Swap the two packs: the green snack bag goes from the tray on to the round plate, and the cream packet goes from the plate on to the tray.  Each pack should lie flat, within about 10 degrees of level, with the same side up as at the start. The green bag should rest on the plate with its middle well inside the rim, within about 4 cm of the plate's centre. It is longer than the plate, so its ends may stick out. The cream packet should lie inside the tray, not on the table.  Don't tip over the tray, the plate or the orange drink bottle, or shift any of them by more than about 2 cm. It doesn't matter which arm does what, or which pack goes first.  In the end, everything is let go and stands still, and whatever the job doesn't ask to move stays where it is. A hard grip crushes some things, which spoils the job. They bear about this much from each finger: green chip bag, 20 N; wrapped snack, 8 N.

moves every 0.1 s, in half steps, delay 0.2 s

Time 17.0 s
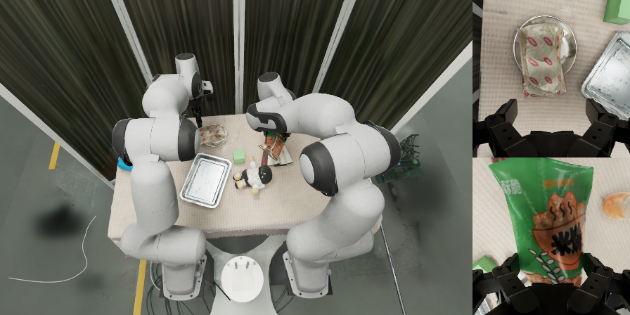C562 R540754405518598487588478457078e560633314 L453761435503598483527483405085e447647337

R507504511506496498500 L524546534496496496500
R508502507 L514544525496496496500
R504502502 L509544519496496496500
L507542517496496494500
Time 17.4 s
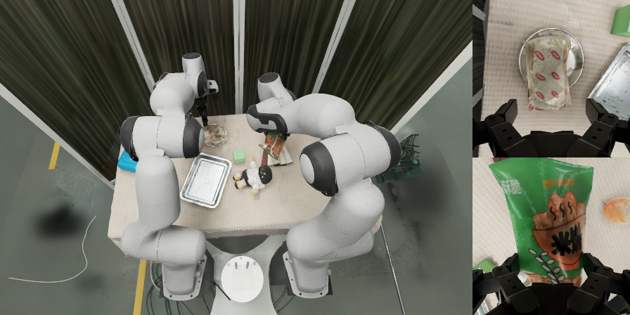C562 R541755407518598490588479458078e560633314 L457765439503598482528481406085e448652342

L509542515498496494500
L509542515498496496500
L509542515498496496500
L507538517
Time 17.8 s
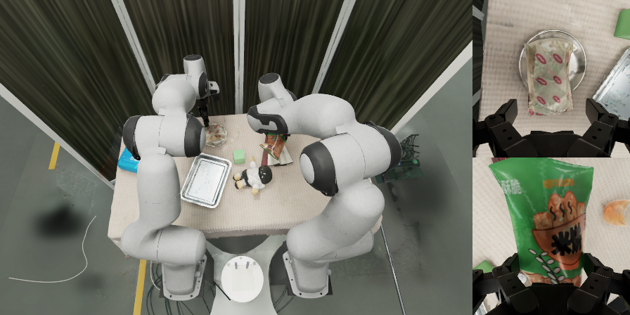C562 R541755407519598491588479458078e560633314 L458768439504598480529480406085e449654343

L507532517
L505528516
L503524516
L503524514
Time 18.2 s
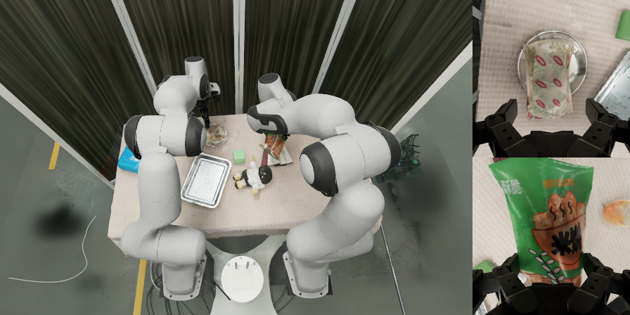C562 R541755407519598491588479458078e560633314 L458769439504598480529479407085e449655344

L503524514
L501522514
L499518512
L495510510
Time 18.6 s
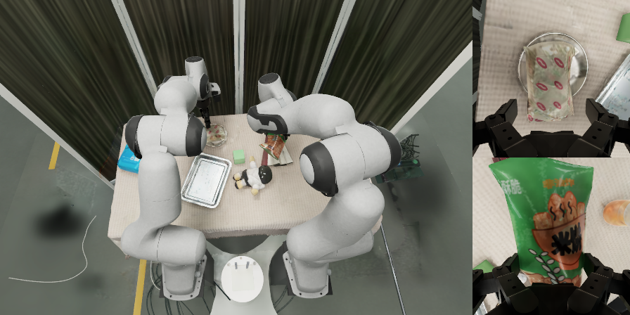C562 R541755407519598491588479458078e560633314 L459771440505598479530479407085e449656345

L496502506
L496496502
L498494500
L500494498
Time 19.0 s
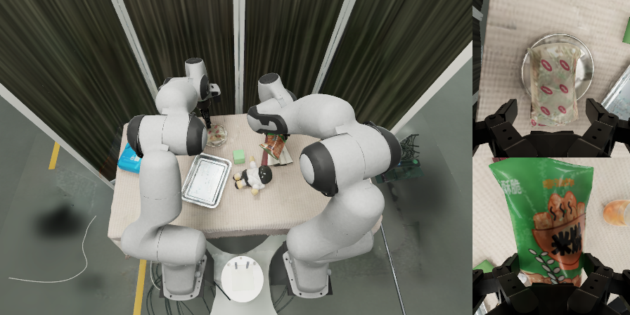C562 R541755407519598491588479458078e560633314 L459773441506598480531479407085e449657347

L500496496
L500496494
L500498494
L500498494
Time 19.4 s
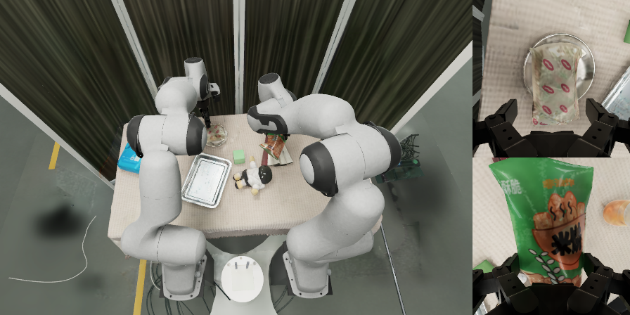C562 R541755407519598491588479458078e560633314 L458773442506598480531479407085e449657347

L500498494
L500498494
L503522486
L505542480500498502500
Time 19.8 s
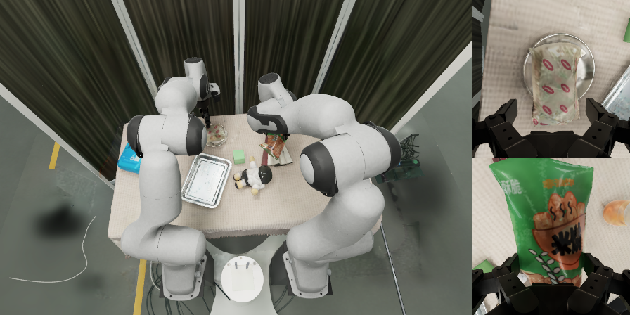C562 R541755407519598491588479458078e560633314 L459773442506598480530479407085e449657347

L505544480
L505552482
L505552486
L507550492
L506548494
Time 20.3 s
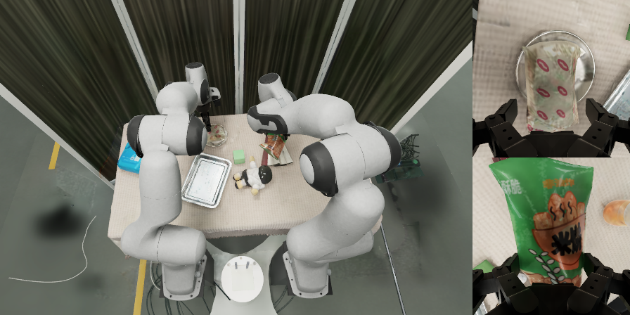C562 R541755407519598491588479458078e560633314 L459778439506598480530479407085e449658347

L506540496
L504536498
L504532500
L504530500
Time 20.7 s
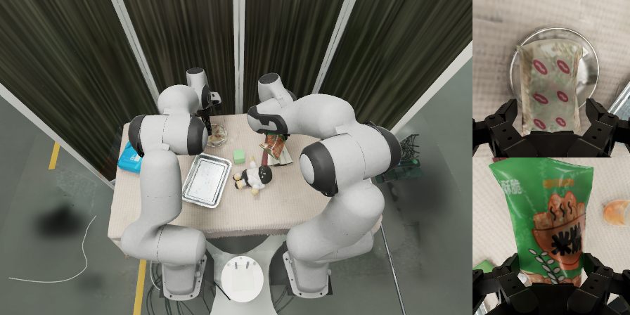C562 R541755407519598491588479458078e560633314 L459784437506598480530479407085e449659348

L506530500
L506530500
L506526500
L504520502
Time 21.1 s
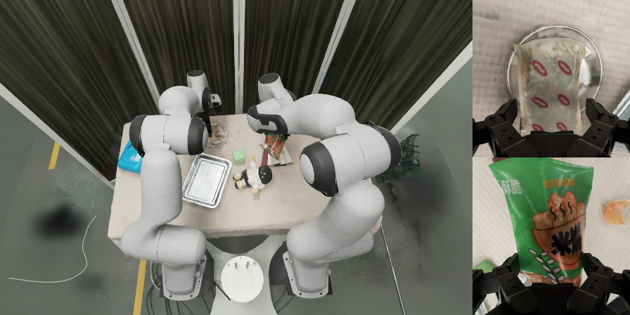C562 R541755407519598491588479458078e560633314 L459786437506598480530479407085e449660349

L504516504
L504512504
L504512504
L504512504
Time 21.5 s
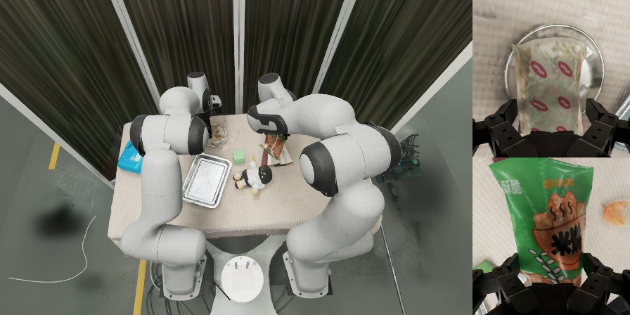C562 R541755407519598491588479458078e560633314 L459787437506598480530479407085e450661349

L504510504
L504508502
L502504502
hold
L498498504
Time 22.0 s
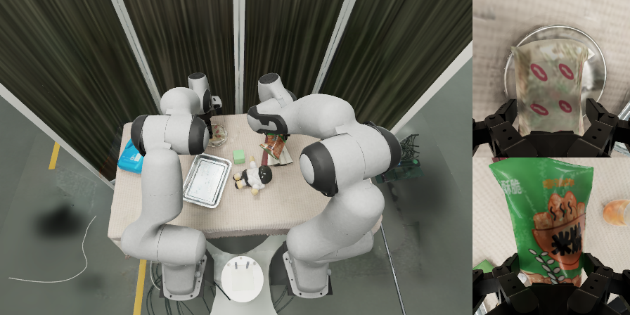C562 R541755407519598491588479458078e560633314 L460789436506598480530479407085e450661349

L496498504
L496498504
L498498504
hold
